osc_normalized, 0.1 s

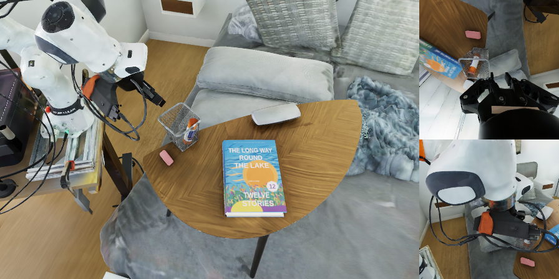R 394 -305 141, 43 16 -89, -51 85 -9, 33. Camera 446 -892 748, 10 57 -82, 99 -17 0

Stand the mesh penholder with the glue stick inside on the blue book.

[0.004, -0.018, 0.000, 0.004, -0.009, 0.011, 0.17]
